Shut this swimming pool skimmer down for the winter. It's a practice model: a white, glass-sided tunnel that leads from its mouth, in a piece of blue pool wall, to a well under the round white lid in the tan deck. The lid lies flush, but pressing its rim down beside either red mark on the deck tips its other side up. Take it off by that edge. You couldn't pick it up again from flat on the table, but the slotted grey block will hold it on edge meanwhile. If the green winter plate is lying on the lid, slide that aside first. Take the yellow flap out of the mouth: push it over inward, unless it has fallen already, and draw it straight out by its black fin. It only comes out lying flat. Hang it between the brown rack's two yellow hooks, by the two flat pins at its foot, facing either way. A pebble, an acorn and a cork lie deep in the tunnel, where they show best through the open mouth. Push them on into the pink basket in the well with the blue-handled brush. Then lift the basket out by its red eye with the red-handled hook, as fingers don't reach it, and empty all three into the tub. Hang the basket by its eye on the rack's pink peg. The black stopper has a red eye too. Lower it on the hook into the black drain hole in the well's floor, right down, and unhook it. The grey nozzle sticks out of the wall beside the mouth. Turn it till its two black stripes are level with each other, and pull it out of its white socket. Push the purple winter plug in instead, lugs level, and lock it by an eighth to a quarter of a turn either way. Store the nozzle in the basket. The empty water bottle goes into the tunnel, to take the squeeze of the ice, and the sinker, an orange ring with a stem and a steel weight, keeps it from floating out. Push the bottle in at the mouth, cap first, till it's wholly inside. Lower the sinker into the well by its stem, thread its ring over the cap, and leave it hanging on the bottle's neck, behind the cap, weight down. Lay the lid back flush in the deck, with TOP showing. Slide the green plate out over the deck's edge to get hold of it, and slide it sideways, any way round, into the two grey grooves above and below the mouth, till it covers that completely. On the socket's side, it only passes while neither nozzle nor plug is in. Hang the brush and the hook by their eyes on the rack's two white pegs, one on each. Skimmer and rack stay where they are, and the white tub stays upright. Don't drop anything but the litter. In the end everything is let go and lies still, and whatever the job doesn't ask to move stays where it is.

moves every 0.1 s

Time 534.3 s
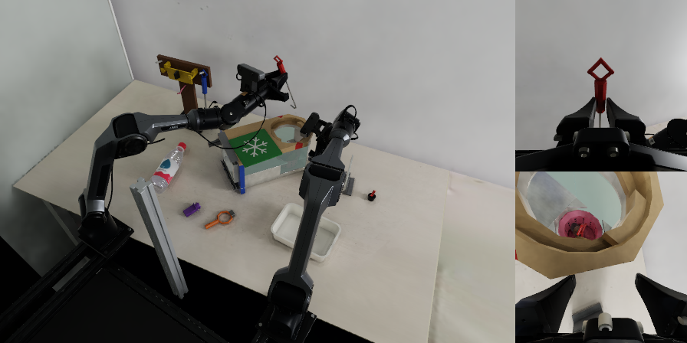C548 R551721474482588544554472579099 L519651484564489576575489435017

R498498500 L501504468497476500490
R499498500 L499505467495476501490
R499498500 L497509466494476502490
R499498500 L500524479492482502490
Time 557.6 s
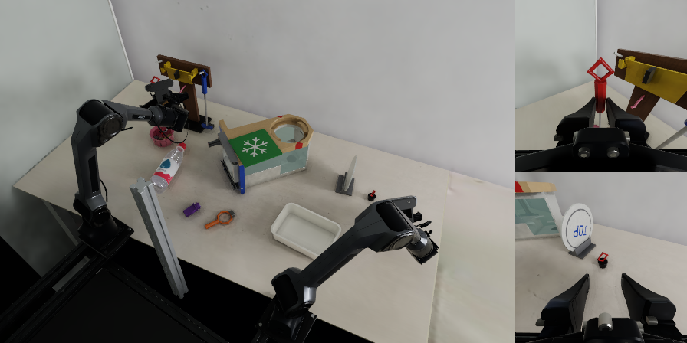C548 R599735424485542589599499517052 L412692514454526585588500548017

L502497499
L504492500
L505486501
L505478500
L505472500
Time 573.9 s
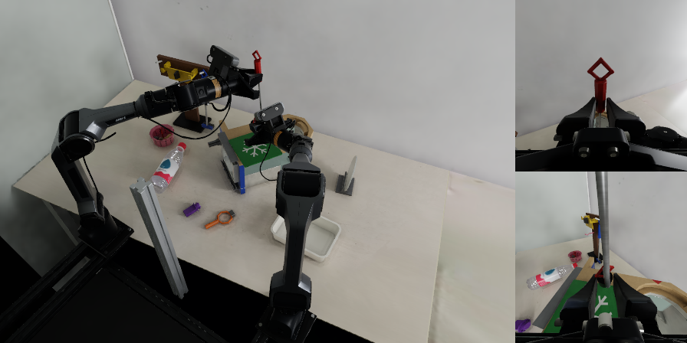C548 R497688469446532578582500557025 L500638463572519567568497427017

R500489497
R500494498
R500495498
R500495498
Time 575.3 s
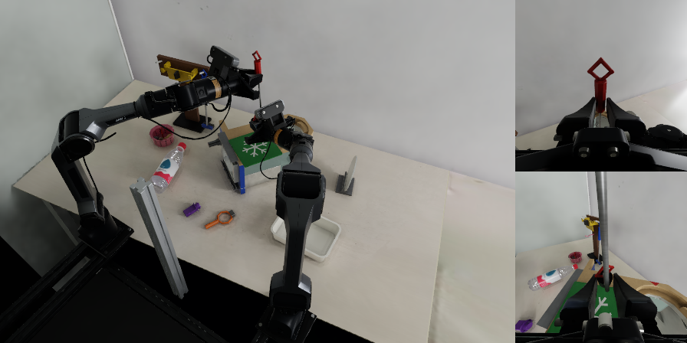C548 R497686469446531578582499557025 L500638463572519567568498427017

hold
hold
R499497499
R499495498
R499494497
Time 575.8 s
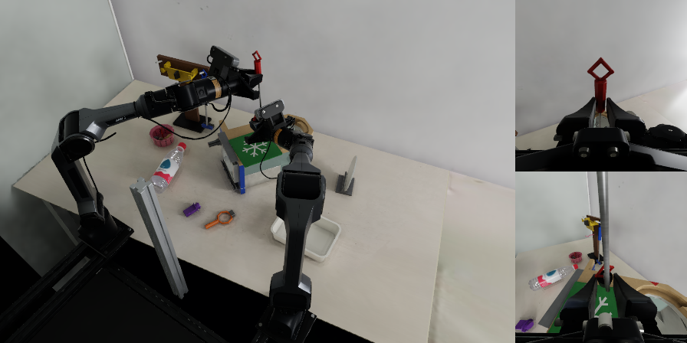C548 R497685468446531578582499557025 L500638463572519567568498427017

R499493497
R500495498
R500497499
R502499497
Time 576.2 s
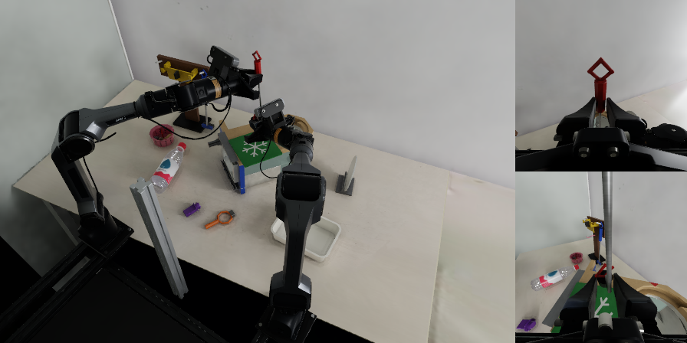C548 R497684468446531578582499557025 L500638463572519567568498427017

R504500495
R506501493
R506504492
R505506491
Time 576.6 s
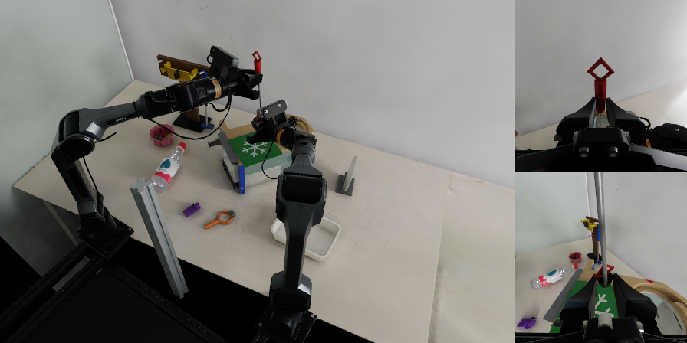C548 R499684466447532579583499556025 L500638463572519567568497427017

R504506491
R503505493
R500506496
R499507498
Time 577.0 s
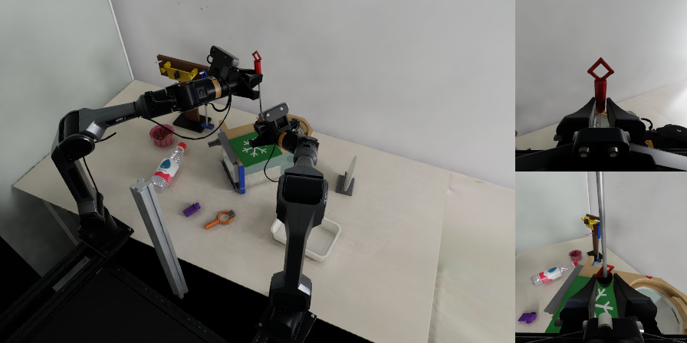C548 R500685465447532578582498557025 L500638463572519567568497427017

R498506498
R498505498
R499505499
R498504499
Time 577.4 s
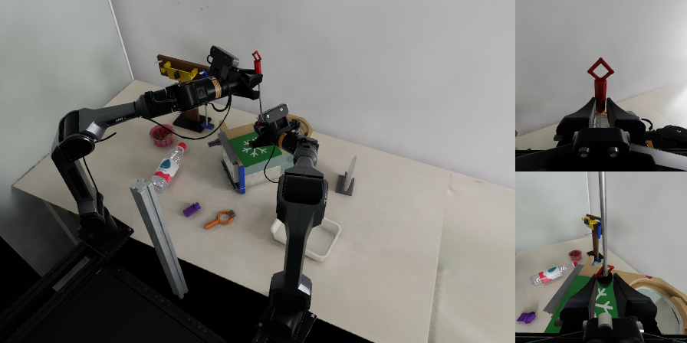C548 R500685465447532579582498557025 L500638463572519567568497427017

R498504499
R499505499
R499505499
R499504499
R498505499
R499505499
R499505499
R498505499
R499505499
R499505499
R499505499499499502523
R498505499499499502523
R499505499499499502517
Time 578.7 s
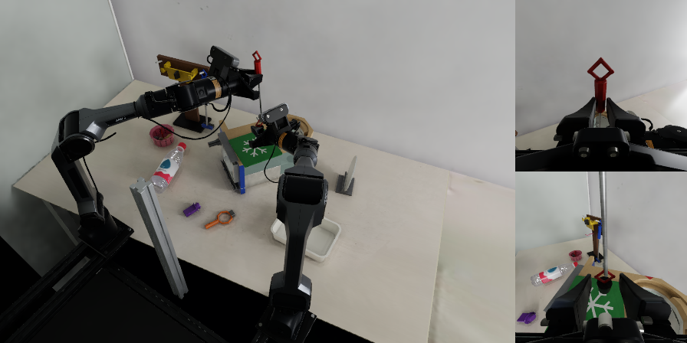C548 R500685465446531578582498557045 L500638463572519567568497427017

R499505499
R499505499
R499505499
R499505499
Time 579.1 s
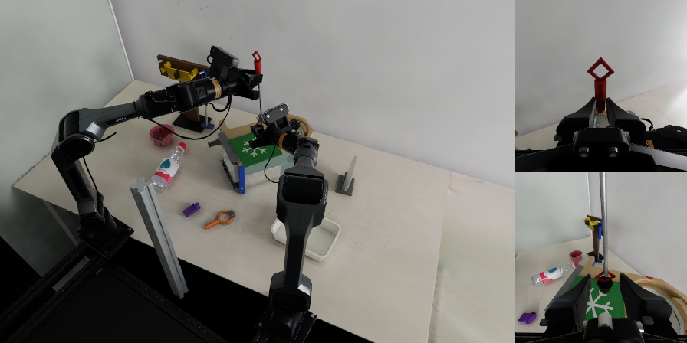C548 R500685464446531578582498557046 L500638463572519567568497427017

R505502491
R511500483
R514496478
R515493475
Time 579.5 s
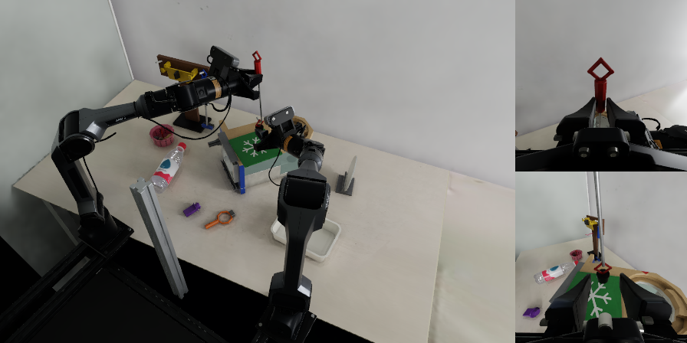C548 R504684460446531579582499557046 L500638463572519567568497427017

R518497474499499499508
R521503473498499499508
R525515478496500498521
R527524482495501498517
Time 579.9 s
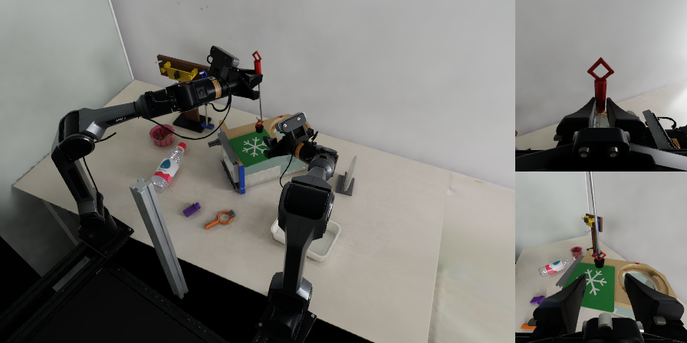C548 R512685453448533579583499556066 L500638463572519567568497427017

R528530485495501498508
R527534489495501497516
R526539493495501497515
R525541495495502497507
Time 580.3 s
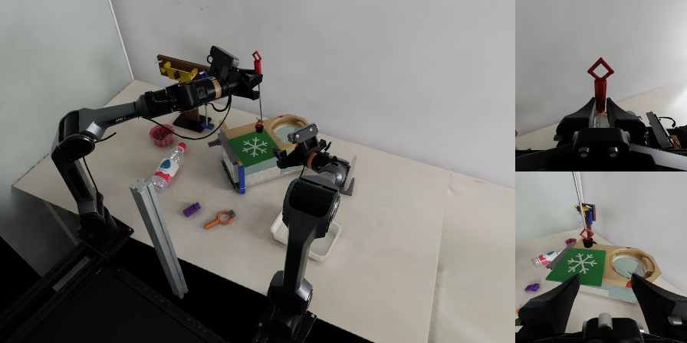C548 R522694450451538579585499553085 L500638463572519567568497427017

R524542500495502497515 L506501503501501500490
R522542505495503498514 L511502507
R522541508495503498506 L515503509
R521540514495504497500 L517502511501502499490
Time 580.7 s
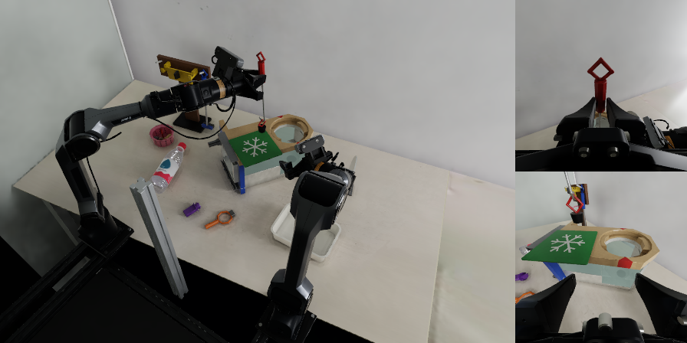C548 R529707451454544577586499551099 L503639465572519567568499427017

R519538519496505497500 L518502510500502498490
R517537521496505497500 L518501509500503498490
R515538523496505497500 L517501509500503498490
R513539524496505497500 L517501509500502498490
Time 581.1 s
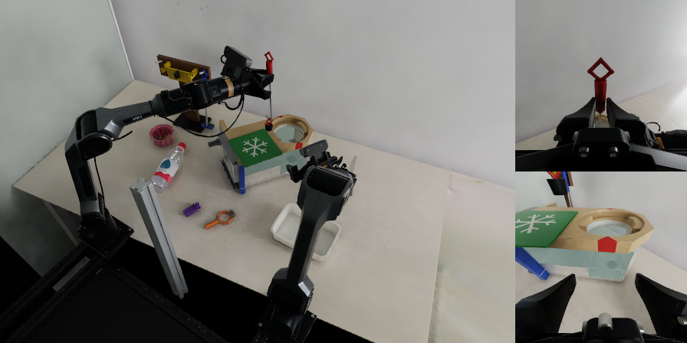C548 R535719458461549578589499546099 L509641468573519565567499425017

R511538523497505497500 L517501509500502498490
R507526515498503498500 L520502510500502497490
R503514508 L523502512500503497490
R499505504 L516501508500502498490
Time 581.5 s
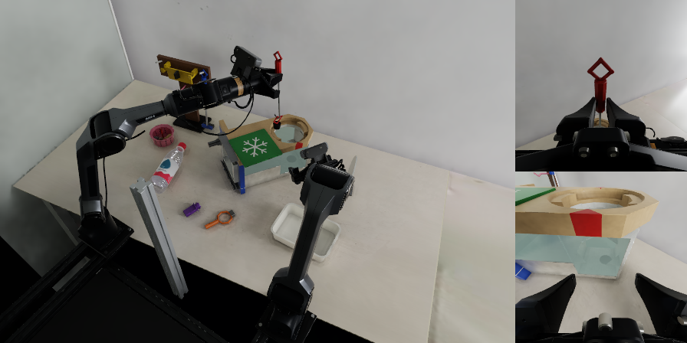C548 R538727462464552578590498543099 L515643472574518564565499424017

R498503503 L515500508500502498490
R498503502 L515500508500502498490
R498504501 L515498508501502498490
R498504501 L510499505
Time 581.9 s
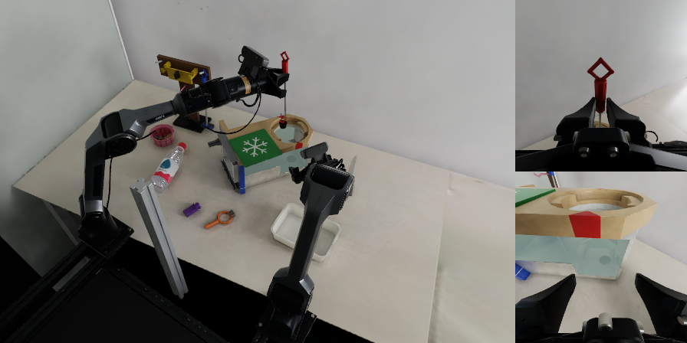C548 R538727462465552578590497543099 L520645475575518563564499424017

R498504501 L509498504
R498504501 L508497504500502497490
R498504501 L508497504500502497490
R498504501 L508498505500502497490
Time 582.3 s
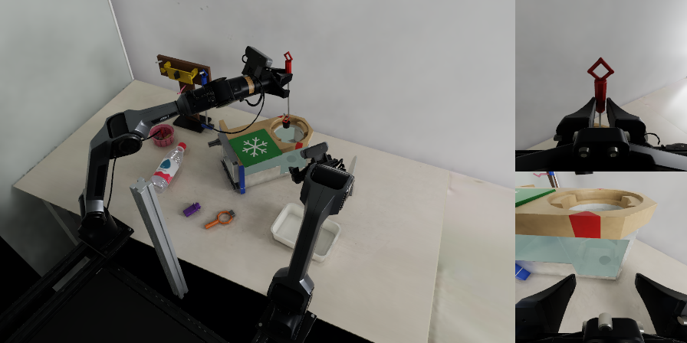C548 R538727462465552578590497543099 L522646476576517563564499423017

R497504501 L509498505
R498503501 L509497504
R499502501 L506496503
L503496501
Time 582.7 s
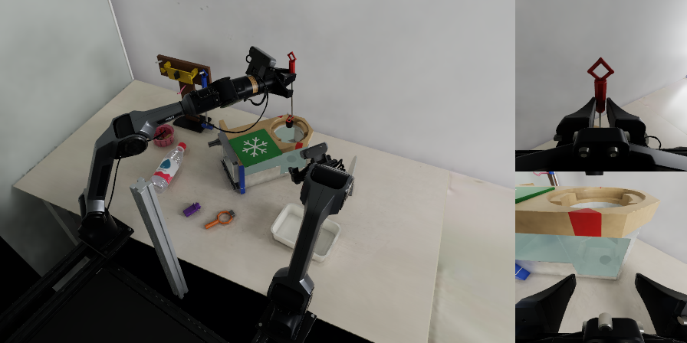C548 R538727462464552578590498543099 L524647477577517562563499422017

L501496501
L501495501
L501495501
L500496500
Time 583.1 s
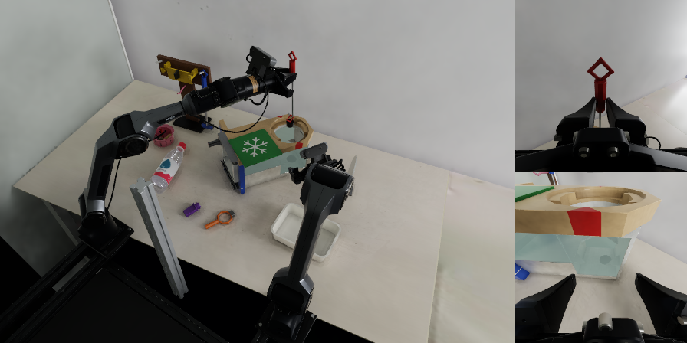C548 R538728462464552578590498543099 L525646477577516562563499422017

L500497501
L500497501
L500497501
L500497500
L500497500
L500497500
L500497500
L500497500
L500497500
L500497500
L502509502499502500490
L505521503499503501490
L507532504498504501490
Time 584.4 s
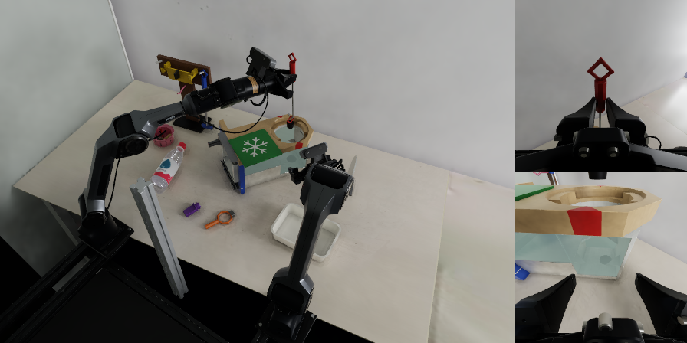C548 R538728462464552578590498543099 L525649478578517560561498421017

L508537504497505502490
L508538504498505502490
L508538504499505502490
L508538504498505502490
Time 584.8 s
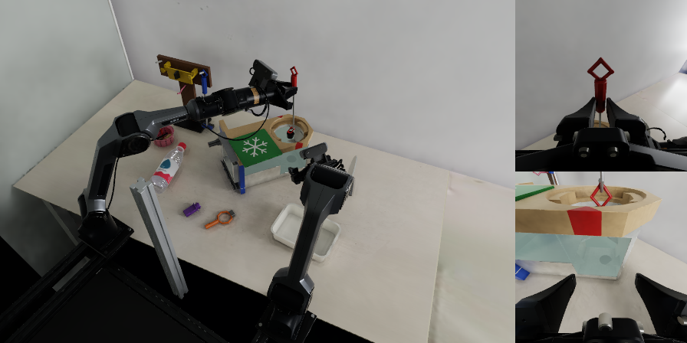C548 R538728462464552578590498543099 L527661480580520556558497418017

L508537504498505502490
L508537504498505502490
L508537504499505502490
L505526502499504501490
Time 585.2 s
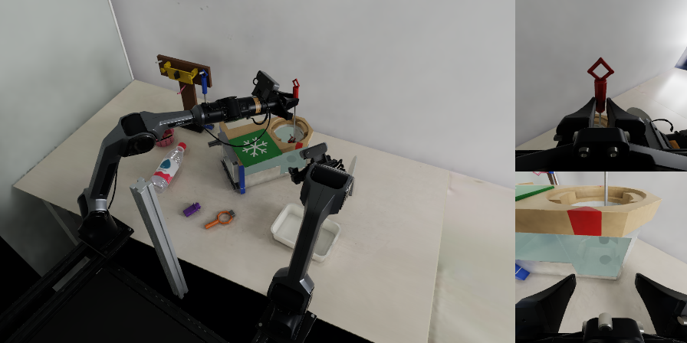C548 R538728462464552578590498543099 L529673481583523551554496416017

L504523501499503501490
L504521501499503502490
L504520501499503502490
L503517500
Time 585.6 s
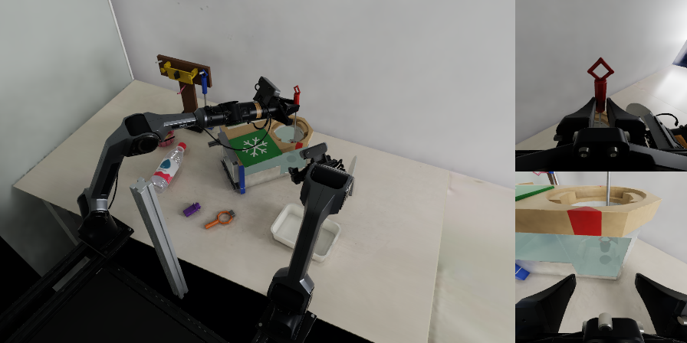C548 R538728462464552578590498543099 L531679482584524549551496414017

L502516500
L502514500499502501490
L502513501
L502513501
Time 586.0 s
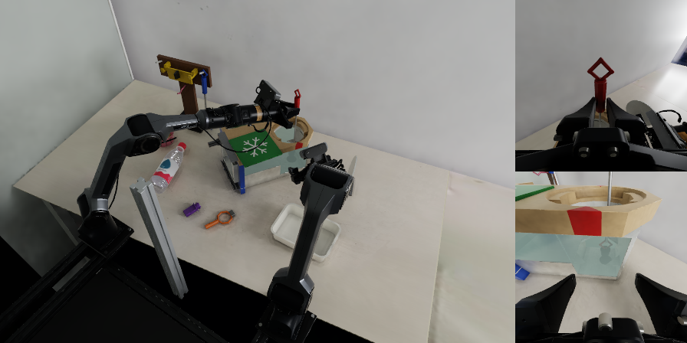C548 R538728462464552578590498543099 L531682482584525548550496414017

L502513501499502501490
L502513500
L502512500
L501509499
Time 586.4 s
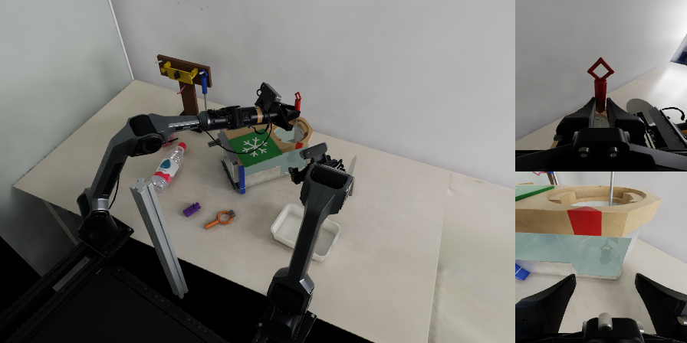C548 R538728462464552578590498543099 L532685483585526547549496413017

L500507499
L500505499
L500504499
L500503499
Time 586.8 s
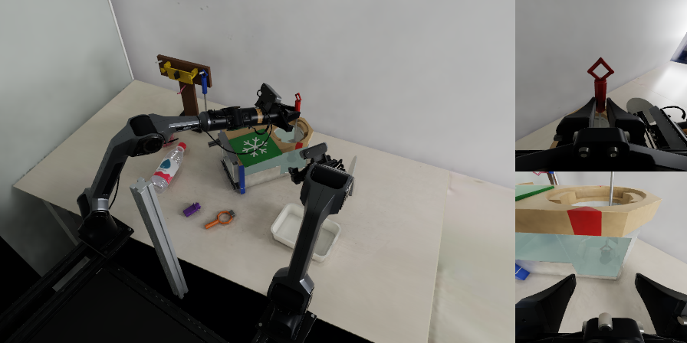C548 R538728462464552578590498543099 L532686483585526546549496413017

L500503499
L500504499
L500504499
L500504499
L500504499
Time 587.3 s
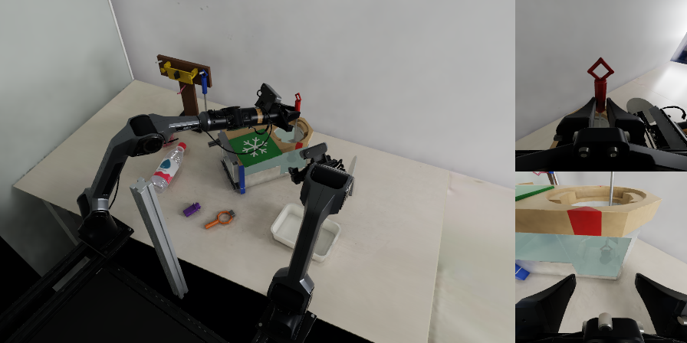C548 R538728462464552578590498543099 L532686483585526546549496413017

L500504499
L500504499
L500504499
L500503499
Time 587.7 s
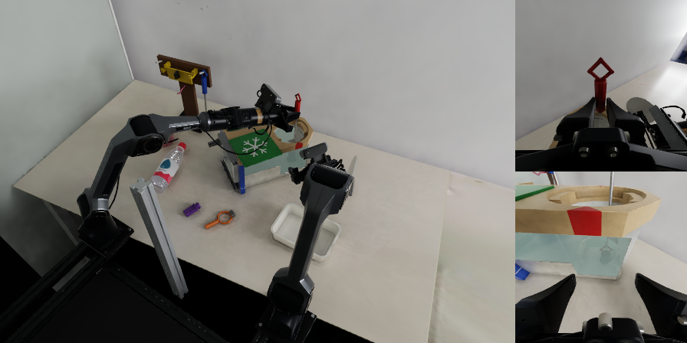C548 R538728462464552578590498543099 L532686482585526546549496413017

L500502500
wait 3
L500503500
L500506500
L500509501
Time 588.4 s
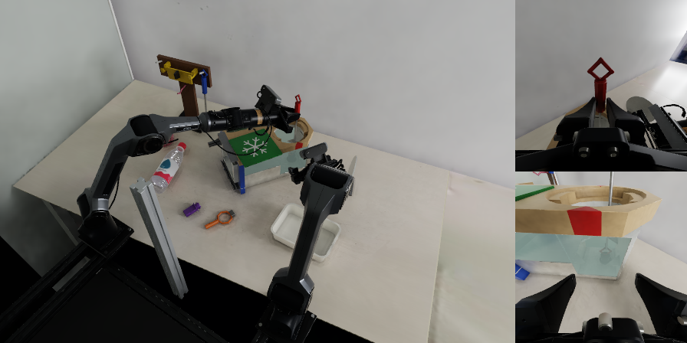C548 R538728462464552578590498543099 L532687482585526546548496413017

L500510502
L500510502
L500509501
L500508501
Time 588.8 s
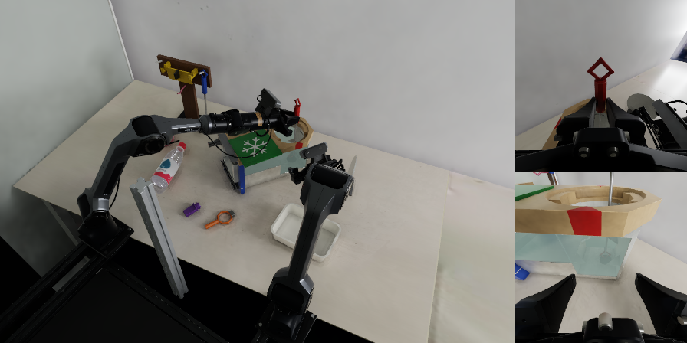C548 R538728462464552578590498543099 L532691482585527546548496413017

L500507501501500499490
L500504501
L500505501
L500507501
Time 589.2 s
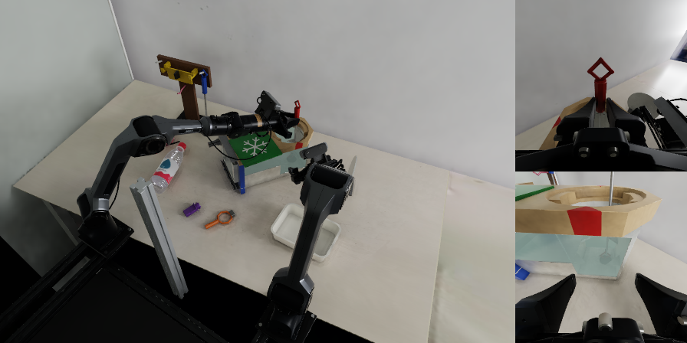C548 R538728462464552578590498543099 L532693483585526546548496412017

L500507501
L500505501
L500502501
hold
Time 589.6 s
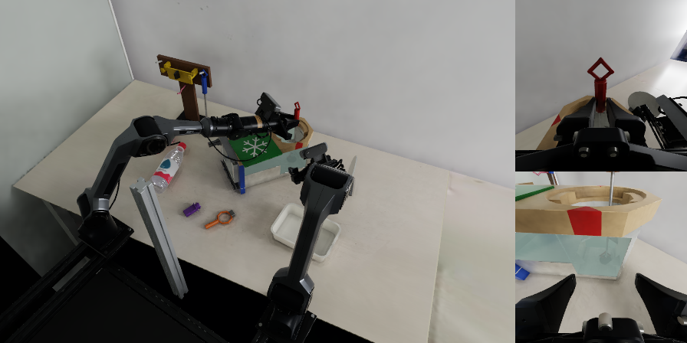C548 R538728462464552578590498543099 L532694483585526546548496412017

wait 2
L501502497
L503503494
L504505492
L504506492
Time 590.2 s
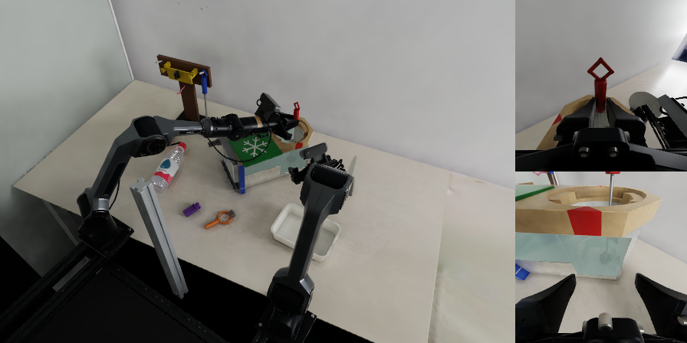C548 R538728462464552578590498543099 L532695483585526547549496413017

L506505489
L506504488
L506503488
L506502488
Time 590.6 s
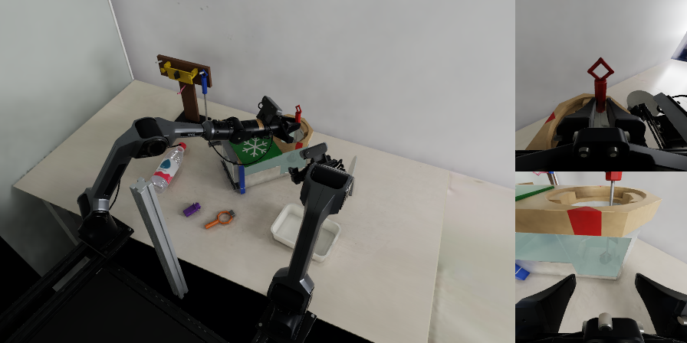C548 R538728462464552578590498543099 L533696480585526546549496413017

L506501488
L506501488
L505501491
L504502493
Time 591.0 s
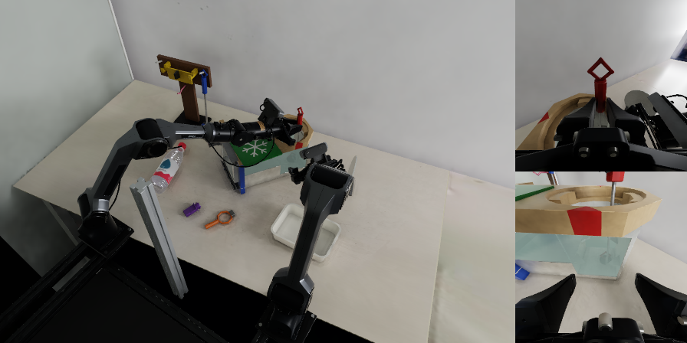C548 R538728462464552578590498543099 L534696478585526546549496413017

L503501495
L502500496
L502500496
L502500496
L502500496
L502500496
L502500496
L502500496
L502500496
L502500496
L502500496
L502500496
L502500496
L502500496
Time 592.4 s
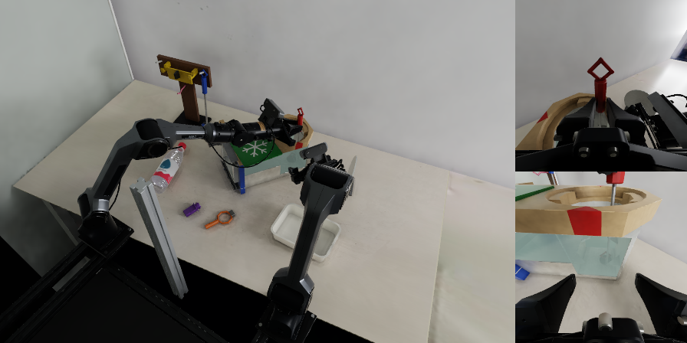C548 R538728462464552578590498543099 L534696478585526546549496413017

L502500497
L501500498
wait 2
L500489499
L499478499
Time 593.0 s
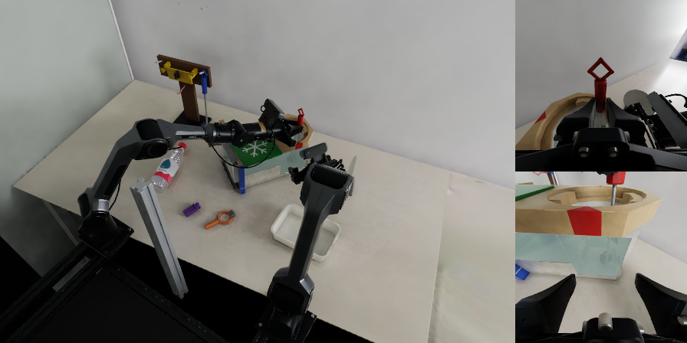C548 R538728462464552578590498543099 L535696477585526546548496413017

L499470499
L499462499
L499468499
L499478499
